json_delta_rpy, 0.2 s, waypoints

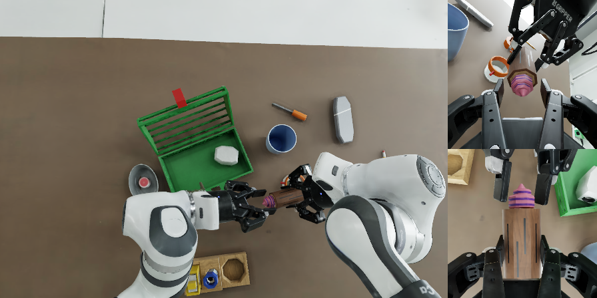R 447 -184 122, -11 44 -89, 97 26 0, 45. L 432 -126 135, 9 -91 -41, -76 -33 56, 54. Camera 449 0 875, 16 -2 -99, 2 -100 2

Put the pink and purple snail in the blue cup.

{"right": {"position": {"x": 0.5, "y": 0.4, "z": -0.6}, "grip": 0.05}, "left": {"position": {"x": 2.0, "y": -0.8, "z": -1.3}, "rotation": {"roll": -0.5, "pitch": -0.3, "yaw": -0.5}, "grip": 0.62}}
